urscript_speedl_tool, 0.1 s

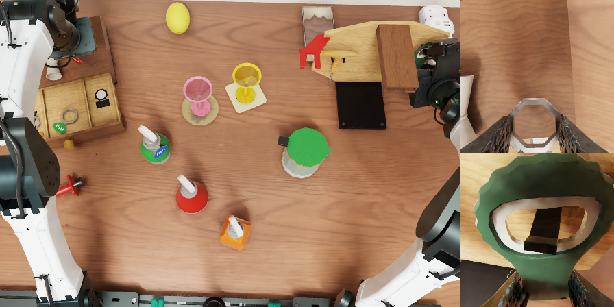R 401 753 446, -19 55 81, 98 4 21, 33. L -326 742 499, -8 91 41, 98 0 20, 36. Camera 869, 0 95 32, 100 0 0

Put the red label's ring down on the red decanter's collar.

speedl(in_tool([0.000, 0.000, 0.000, 0.00, 0.00, 0.00]), a=5) # right
rq_move(255) # right
speedl(in_tool([0.000, 0.000, 0.000, 0.00, 0.00, 0.00]), a=5) # left
rq_move(255) # left
